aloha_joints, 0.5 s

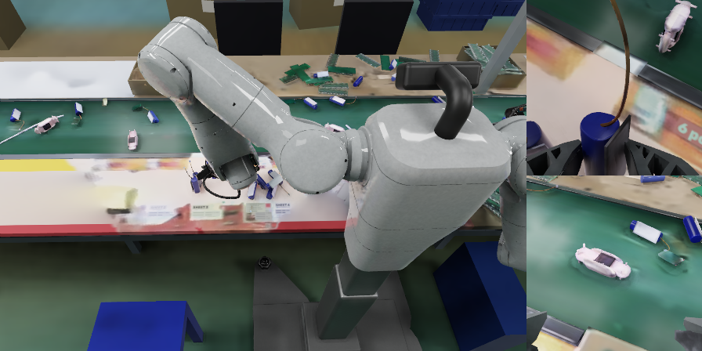R joints -110 -67 139 -113 -2 37 69, 365 -416 148, 77 28 -57, 36 -93 2, 79. L joints 123 40 -54 -136 -138 -53 23, 277 444 87, 60 38 -70, 55 -83 3, 23. Camera -407 294 886, 63 -1 -78, -1 -100 0
[2.152, 0.692, -0.935, -2.367, -2.410, -0.920, 0.409, 0.29, -1.915, -1.177, 2.417, -1.978, -0.040, 0.648, 1.207, 1.00]

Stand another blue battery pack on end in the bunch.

[2.278, 0.045, -1.092, -2.259, -1.216, -0.871, 1.369, 0.00, -1.915, -1.177, 2.417, -1.978, -0.040, 0.648, 1.207, 1.00]
